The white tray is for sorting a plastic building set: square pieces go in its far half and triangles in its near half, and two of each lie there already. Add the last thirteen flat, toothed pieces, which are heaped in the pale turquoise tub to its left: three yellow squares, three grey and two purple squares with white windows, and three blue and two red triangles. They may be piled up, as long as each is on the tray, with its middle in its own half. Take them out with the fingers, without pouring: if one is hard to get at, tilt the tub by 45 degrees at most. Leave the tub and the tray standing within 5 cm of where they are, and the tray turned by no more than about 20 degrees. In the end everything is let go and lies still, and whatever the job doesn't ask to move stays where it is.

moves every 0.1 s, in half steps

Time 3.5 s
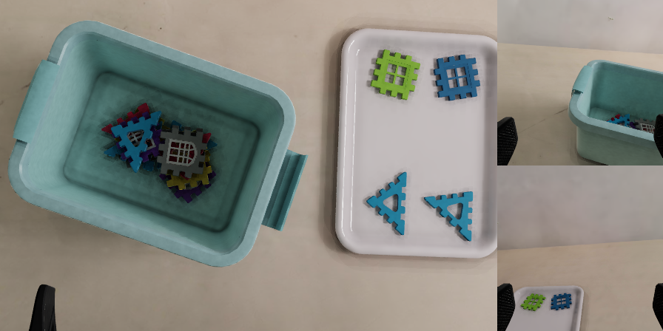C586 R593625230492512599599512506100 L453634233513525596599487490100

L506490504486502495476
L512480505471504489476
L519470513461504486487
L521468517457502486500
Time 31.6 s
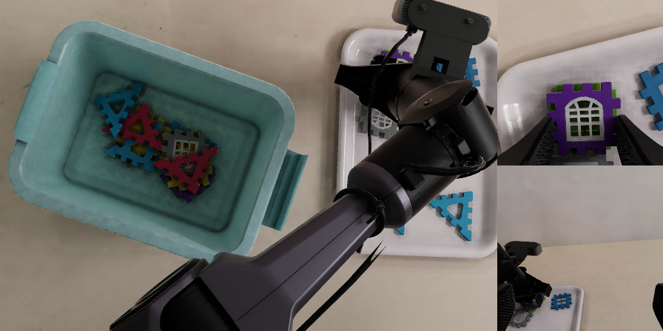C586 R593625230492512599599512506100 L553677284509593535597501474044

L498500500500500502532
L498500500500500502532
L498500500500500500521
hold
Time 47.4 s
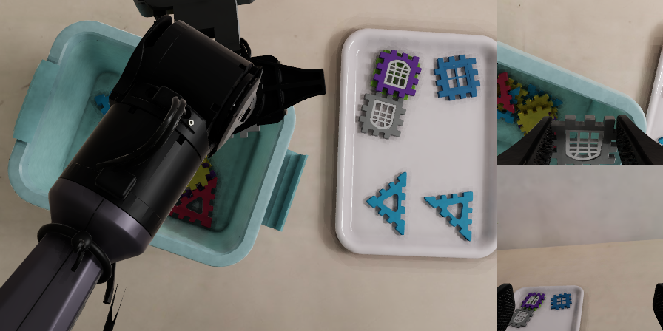C586 R593625230492512599599512506100 L506645274514598514598484510045

L583468518499516488500
L585486516500516490500
L589494518502514490500
L589500518504514492500
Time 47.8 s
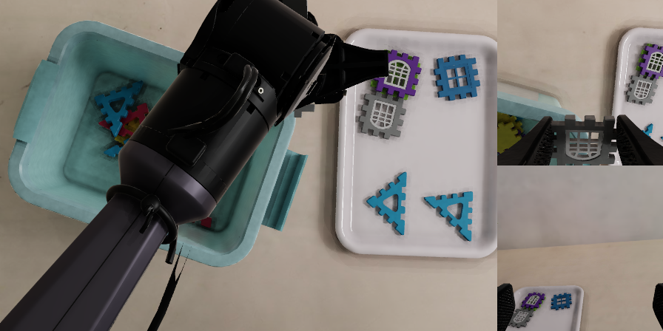C586 R593625230492512599599512506100 L519643279520597514598480503045

L587512518504514492500
L585520516504514492500
L583524516504514494500
L581530518506514494500
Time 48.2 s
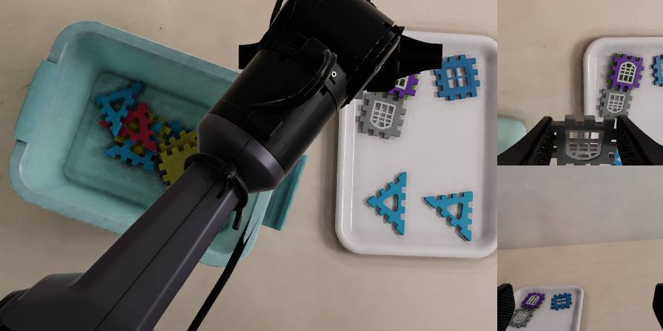C586 R593625230492512599599512506100 L532649283523596515597477496045

L579536519508514492500
L575538519508514492500
L573544521510516492500
L571548519510516492500
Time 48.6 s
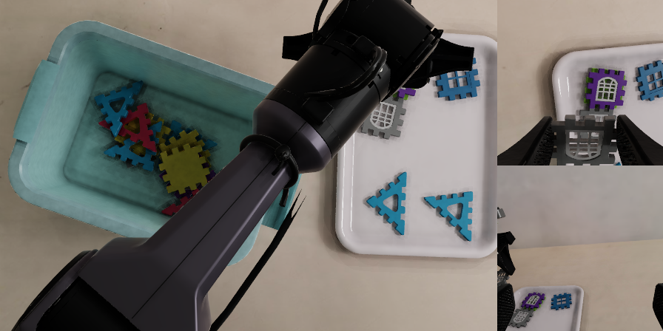C586 R593625230492512599599512506100 L542658286526595517596476489045

L565546517510514492500
L549530512506510492500
L540522508506508492500
L532518509504506492500
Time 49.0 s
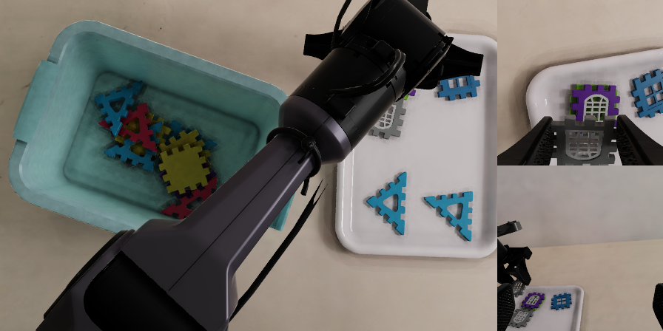C586 R593625230492512599599512506100 L548666288527595517595475484045

L532516507504506492500
L530514505504506494500
L528510503504504494500
L526504501504504494500
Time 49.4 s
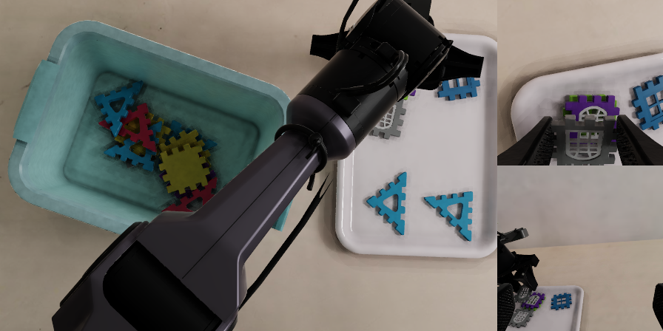C586 R593625230492512599599512506100 L550671289528594518595475482045

L522502501504504494500
L522500503504504494500
L522500503504504494500
L522500503504504494500
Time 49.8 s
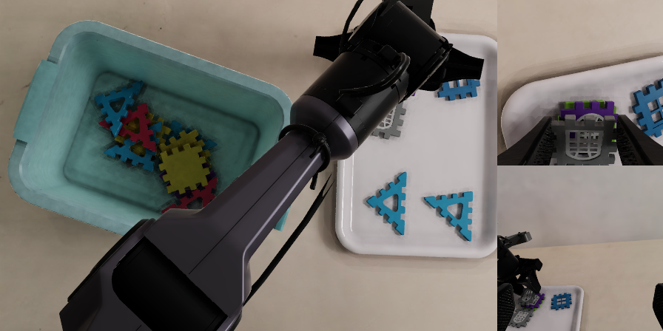C586 R593625230492512599599512506100 L552674289529594518595474481045

L518494501502504494500
L516490501502504494500
L514490499
L512492497
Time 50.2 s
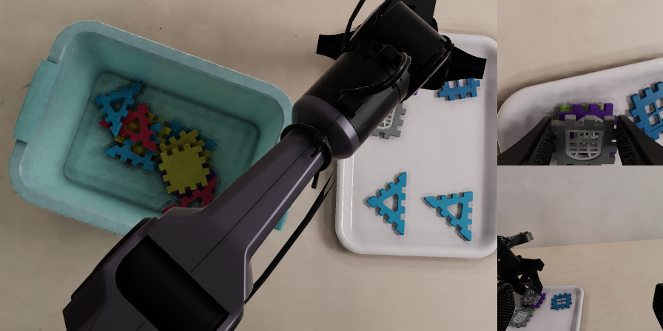C586 R593625230492512599599512506100 L552674289530594519594474480045

L510492498
L510492498
L510492498
L508492500
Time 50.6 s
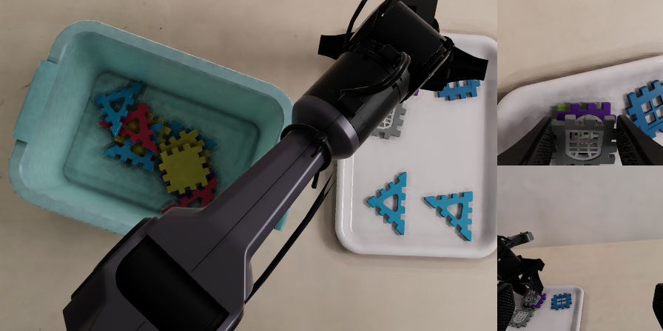C586 R593625230492512599599512506100 L553674289531593518594473480045

L506494500
L502496500
hold
hold
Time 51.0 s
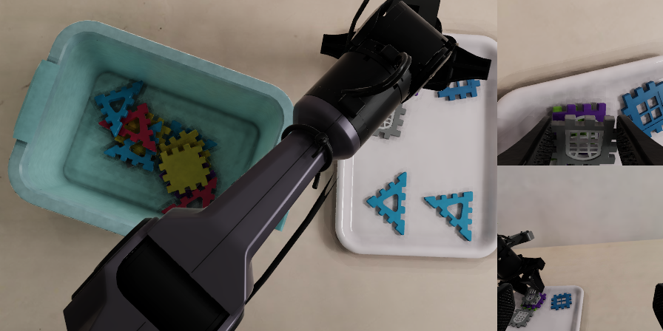C586 R593625230492512599599512506100 L554673289532593518594472479045

hold
hold
L500500500500498500532
L500498500500498500532
L500496500500498500521
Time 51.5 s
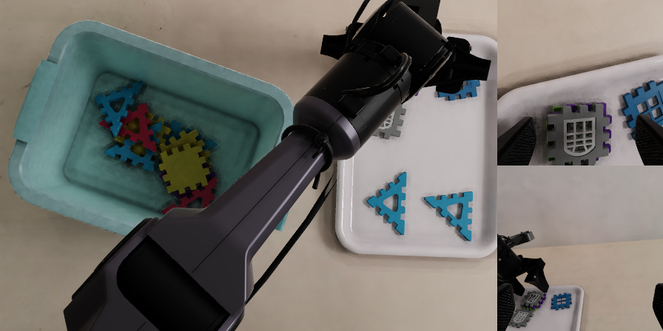C586 R593625230492512599599512506100 L554674289532593518594472479074

hold
hold
hold
hold
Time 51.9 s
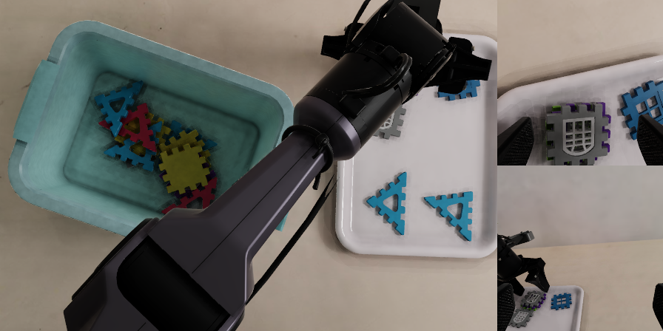C586 R593625230492512599599512506100 L554673289532593518594472480075

L476458493500496502500
L453416484498492504500
L431390477496482508500
L415384476495474512500
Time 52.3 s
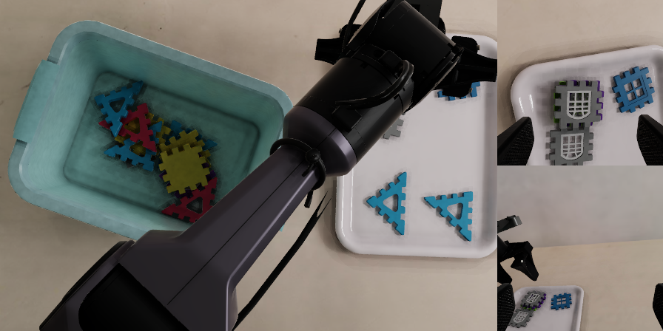C586 R593625230492512599599512506100 L549659286530593519595472485075

L393404469491466516500
L378422461489462519500
L382452461489464517500
L392470465491468514500
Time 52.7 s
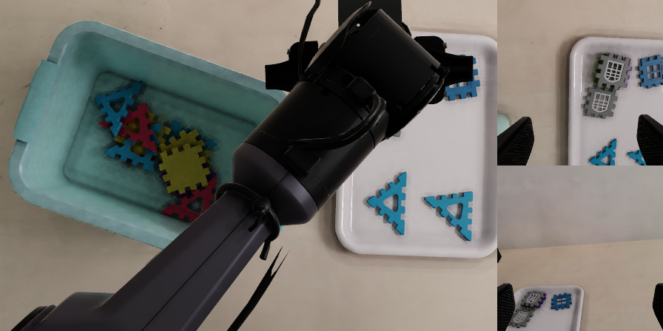C586 R593625230492512599599512506100 L533645279520596520598479503075

L402484466491472514500
L427494477492478510500
L427502475492478510500
L419508470490476510500
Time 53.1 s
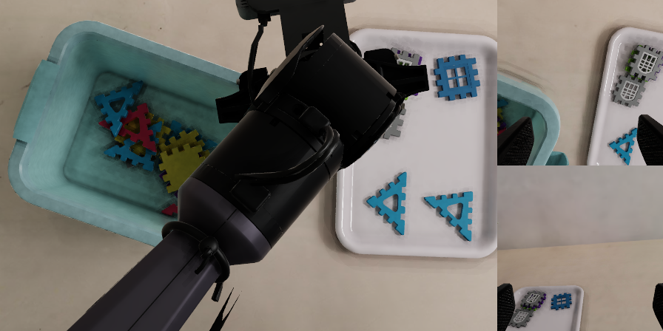C586 R593625230492512599599512506100 L522643274513597518597484516075

L408512466491472512500
L429510479492478510500
L433520481494478508500
L429532477492478508500
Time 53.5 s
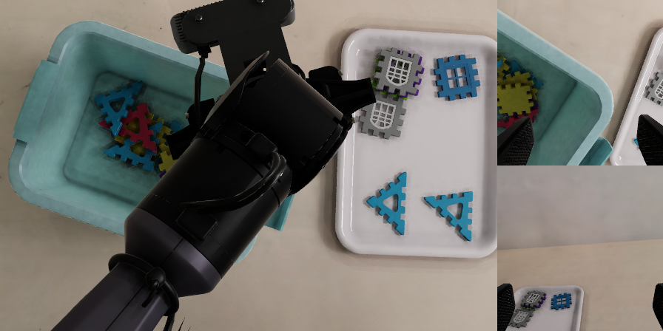C586 R593625230492512599599512506100 L511644268507599515595489529075

L423540471490474510500
L425552477490474510500
L431560481492474510500
L454544492496482508500
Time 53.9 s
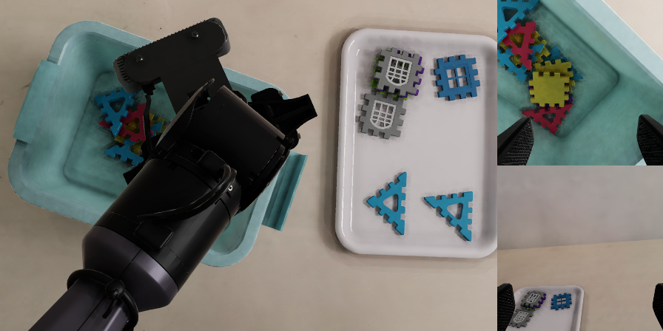C586 R593625230492512599599512506100 L500652263500599510591496541075

L462542496496486506500
L466542500498488504500
L472536499498490504500
L474536501498492504500
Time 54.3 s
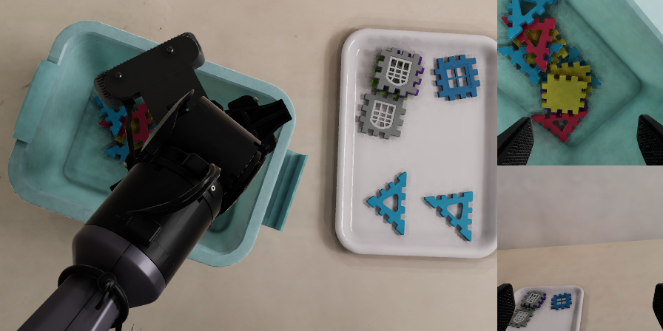C586 R593625230492512599599512506100 L497657262498600509588498547075

L476536503498494504500
L476538503498494504500
L480532503498496504500
L480530503496496504500
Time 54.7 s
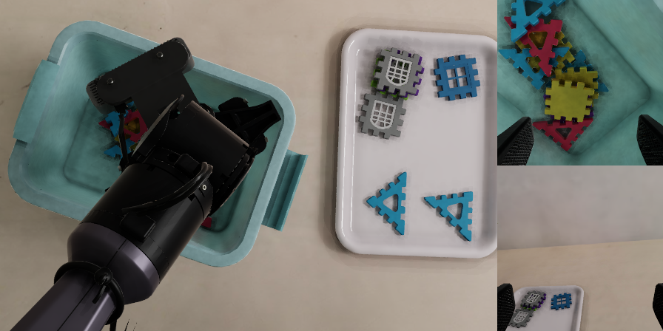C586 R593625230492512599599512506100 L495660262498600509587498548075

L482528503496496504500
L480530501496498504500
L482530501
L482532501
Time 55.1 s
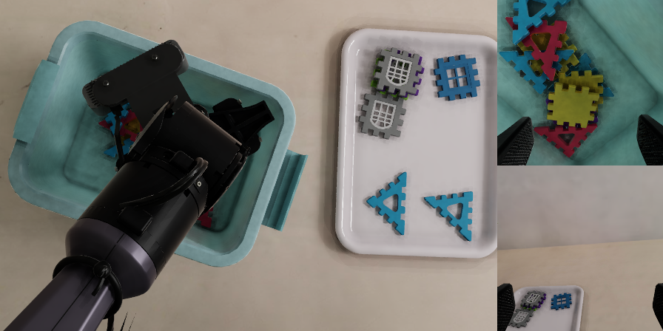C586 R593625230492512599599512506100 L494663262498600509587498549075

L482532501498498504500
L484526501
L486520503
L486514503
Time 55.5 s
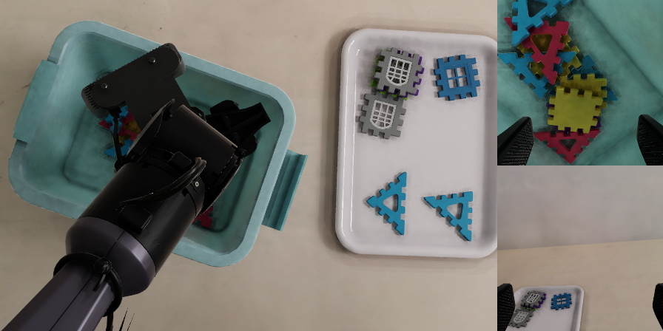C586 R593625230492512599599512506100 L493665262497600509587498549075

L488514503
L488514503
L488514501
L490510500
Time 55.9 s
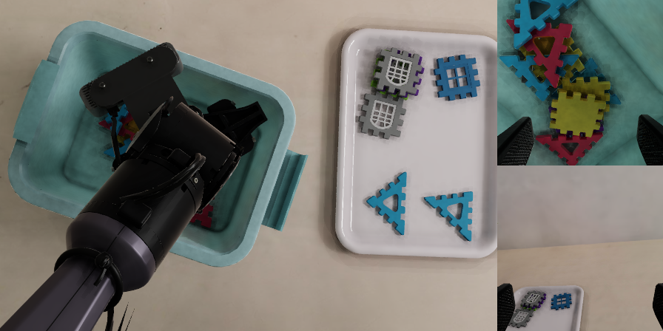C586 R593625230492512599599512506100 L492666262496600508587499550075

L494506500
L496504500
hold
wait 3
L500512500502512504494
